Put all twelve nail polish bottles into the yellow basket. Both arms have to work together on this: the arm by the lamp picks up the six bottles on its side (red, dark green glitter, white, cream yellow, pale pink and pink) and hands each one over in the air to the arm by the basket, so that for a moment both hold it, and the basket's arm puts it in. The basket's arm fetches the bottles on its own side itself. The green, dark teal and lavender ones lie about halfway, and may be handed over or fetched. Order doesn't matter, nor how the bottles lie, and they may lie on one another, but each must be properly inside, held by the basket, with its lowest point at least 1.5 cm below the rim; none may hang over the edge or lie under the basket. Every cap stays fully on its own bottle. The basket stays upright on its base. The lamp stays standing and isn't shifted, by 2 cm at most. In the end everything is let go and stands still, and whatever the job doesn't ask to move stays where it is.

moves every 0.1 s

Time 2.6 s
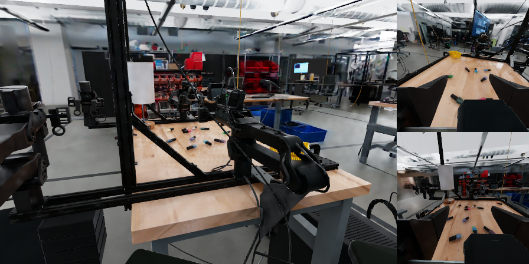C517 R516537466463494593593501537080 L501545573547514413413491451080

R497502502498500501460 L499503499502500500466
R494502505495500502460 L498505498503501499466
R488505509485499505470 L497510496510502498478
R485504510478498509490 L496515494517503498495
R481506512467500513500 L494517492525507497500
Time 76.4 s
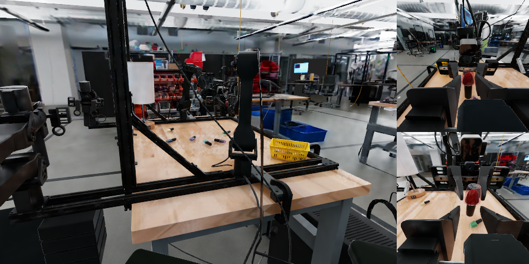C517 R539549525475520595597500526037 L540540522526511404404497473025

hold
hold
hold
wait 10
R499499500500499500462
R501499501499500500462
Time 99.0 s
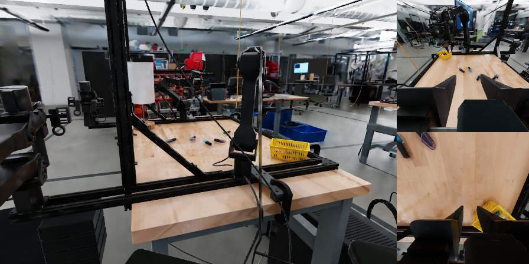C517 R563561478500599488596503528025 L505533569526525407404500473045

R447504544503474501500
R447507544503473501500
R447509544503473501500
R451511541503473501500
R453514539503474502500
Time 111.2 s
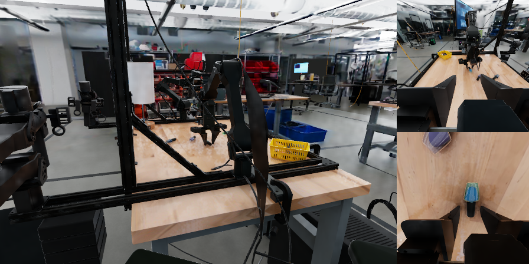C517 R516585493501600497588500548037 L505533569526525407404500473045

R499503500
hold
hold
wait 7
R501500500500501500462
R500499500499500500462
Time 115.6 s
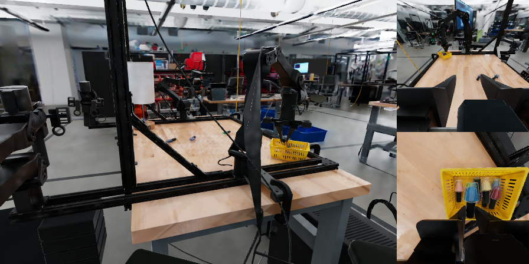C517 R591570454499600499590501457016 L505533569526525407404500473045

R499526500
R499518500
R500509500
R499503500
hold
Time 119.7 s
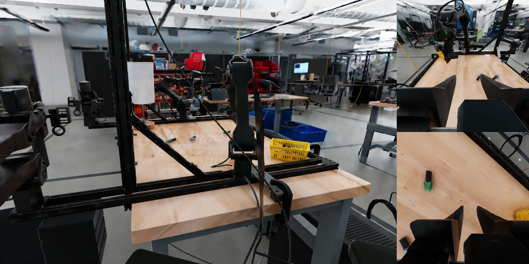C517 R554564516526596513577487438024 L505533569526525407404500473045

R471512561510506497500
R472513560512505498500
R480515549510505499500
R485516540509504499500
R493515524506503500500
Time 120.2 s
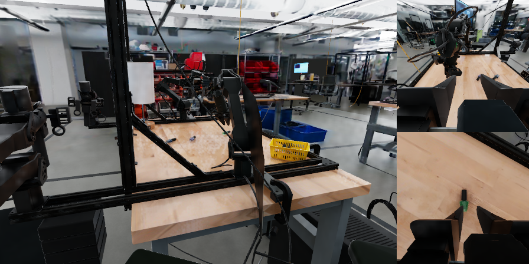C517 R542573539530592526572496431024 L505533569526525407404500473045

R499512514503502500500
R501506506
R500502502
hold
hold
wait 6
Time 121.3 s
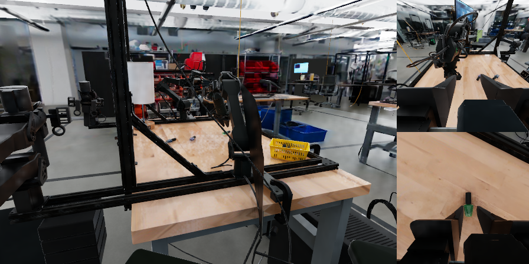C517 R542575542531591527571496430024 L505533569526525407404500473045

R504507505501498500514
R507513508501497500514
R509520510500497500509
R508523509
R505518506
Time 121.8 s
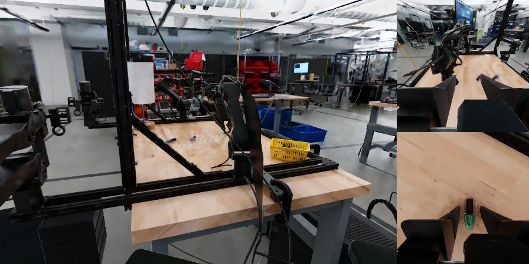C517 R546583545530591528573497432037 L505533569526525407404500473045

R503510505
R501505503
R500501502
hold
hold
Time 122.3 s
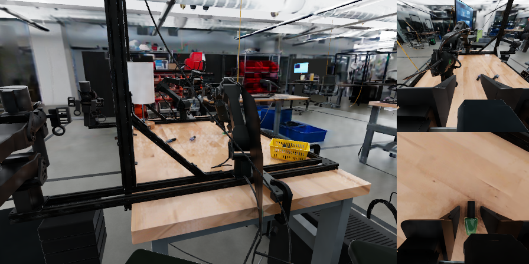C517 R546584546530591528573497432037 L505533569526525407404500473045

hold
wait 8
R501500500500500500462
R501501499500500500462
R499501499500500500475
R499500500500500500485
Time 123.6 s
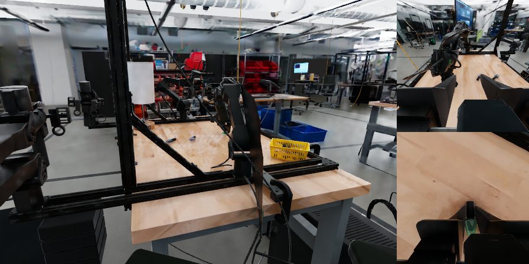C517 R546584546530591529573497432015 L505533569526525407404500473045

R499495498500500500485
R498486497500500500485
R497476492
R498465488
R499472490
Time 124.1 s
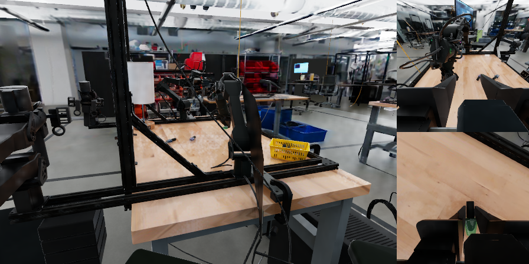C517 R545574543530591528574497432015 L505533569526525407404500473045

R499482492
R500494495
R499499498
hold
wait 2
R503496495
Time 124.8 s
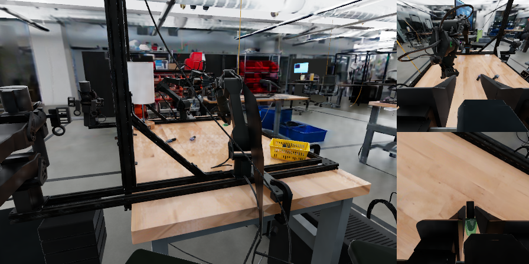C517 R545571541530591528574497432015 L505533569526525407404500473045

R506493490499500500490
R512487477496498501490
R518483466495497502490
R526483450493495503490
R531484441493494503490
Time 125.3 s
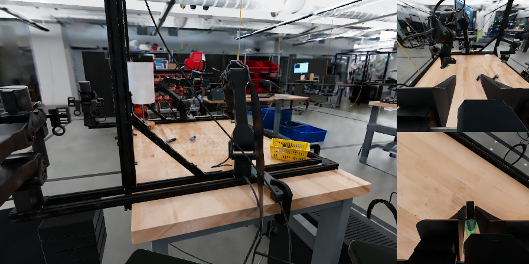C517 R555564525526594523577494436015 L505533569526525407404500473045

R534487436493494504490
R535490435493494505490
R533493435495493506490
R534497434496493506490
R534501434497493506490
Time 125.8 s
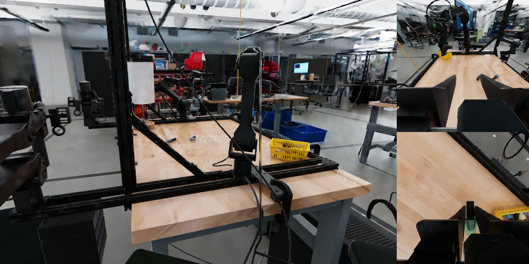C517 R573559493514598516584497445015 L505533569526525407404500473045

R533502434499492506490
R531510438500492506490
R530513442501493506490
R522519458502494505490
R515524471503495503490
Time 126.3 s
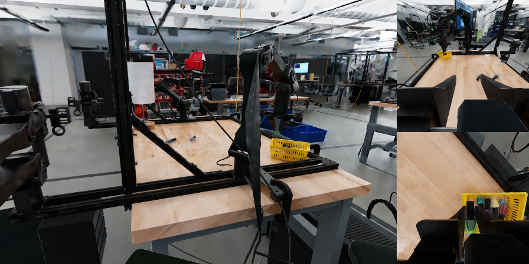C517 R589565467502598518589506455015 L505533569526525407404500473045

R506530487501497501490
R502533496
R499526500
R499519500
R500509500
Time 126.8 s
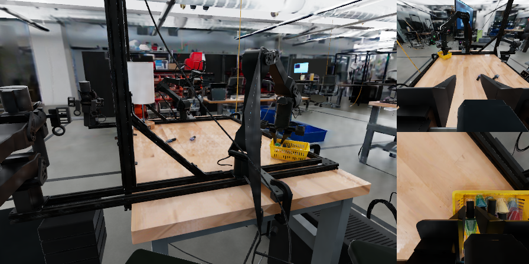C517 R589576465501598519590507456015 L505533569526525407404500473045

R500503501
hold
hold
R501499500501500500514
R501499501501500500509
R499500500500500500507
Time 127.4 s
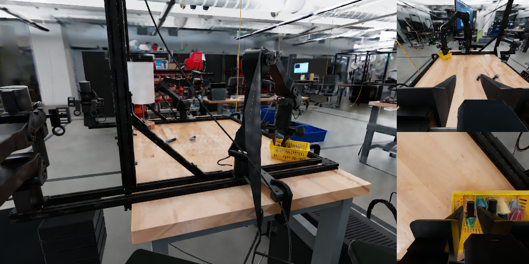C517 R589577465501598520590508456024 L505533569526525407404500473045

hold
R499494499
R500487500
R499477502
R496473502
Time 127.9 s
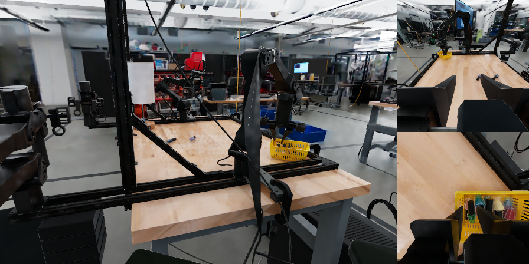C517 R589569465501598520590508457024 L505533569526525407404500473045

R482474510499499501500
R468477518498498502500
R451484527497498502500
R441487533497498502500
R435491536497498501500
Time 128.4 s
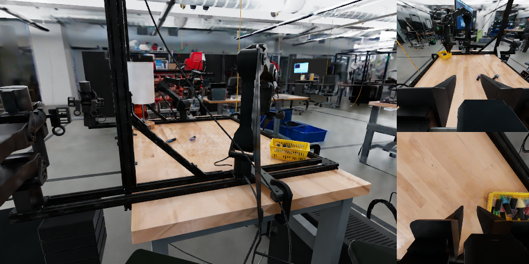C517 R568561476499599516591508459024 L505533569526525407404500473045

R435494537497499500500
R435499536497499500500
R435500537497498500500
R436501538498498499500
R435503537498498499500
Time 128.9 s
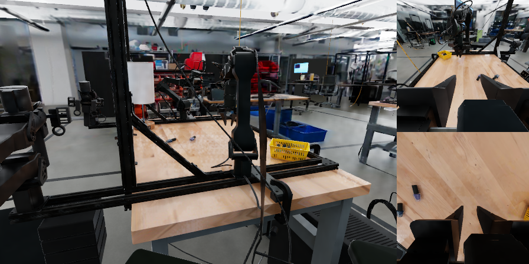C517 R535561494500599511593504463024 L505533569526525407404500473045

R435506537498499498500
R436507538499498498500
R438511537
R440513536499498498500
R451515529
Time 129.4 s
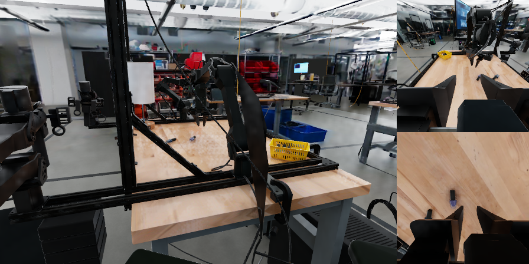C517 R503567511503600509594500466024 L505533569526525407404500473045

R461516524500498498500
R478515514
R489514508
R496507503
R500502501
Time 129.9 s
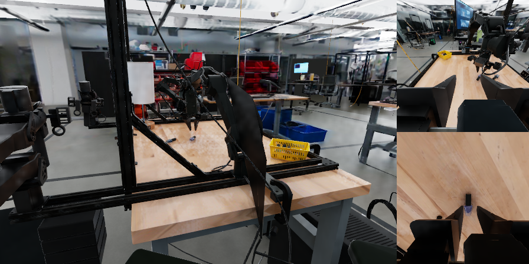C517 R495573516505600508594498467024 L505533569526525407404500473045

hold
hold
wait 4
R500510501500500500514
R498518502500499500514
R499525503500499500509
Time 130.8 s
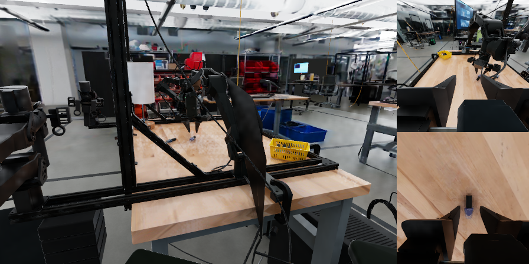C517 R495578517505600509594498467037 L505533569526525407404500473045

R500527503
R500521503
R501513501
R501506500
R501503500
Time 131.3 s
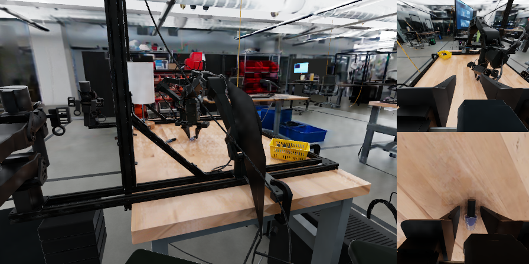C517 R495585517505600509595498468037 L505533569526525407404500473045

hold
hold
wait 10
R500500500500500500462
R500499500500500500462
R500500500500500500475
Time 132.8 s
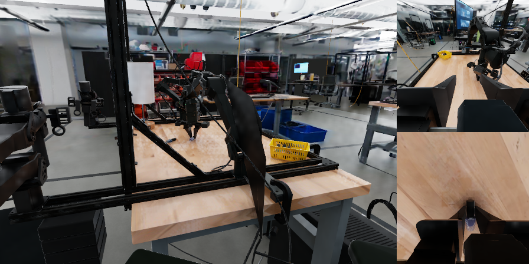C517 R495585517505600508595498468016 L505533569526525407404500473045

R500500501500500500485
R500493499500500500485
R500487499500500500485
R501474497
R505465495
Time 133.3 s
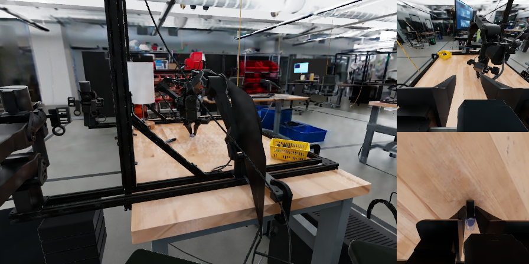C517 R495579516505600508595498468016 L505533569526525407404500473045

R507471495
R505481495
R504492499
R501497500
hold
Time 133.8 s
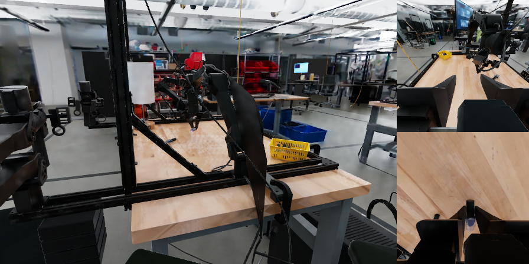C517 R497571515505600508595498468016 L505533569526525407404500473045

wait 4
R505496497
R509493493
R523488487500501500490
R534486480
R548485471499502500490
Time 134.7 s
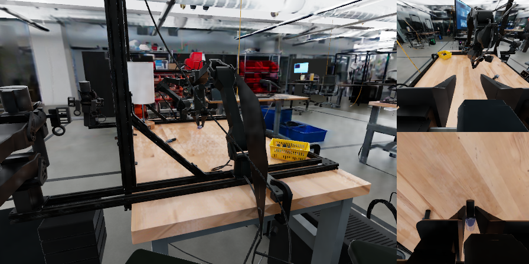C517 R508567509505600508594498467016 L505533569526525407404500473045

R558485466
R562488462499502500490
R563489463
R563493461499502500490
R564493461
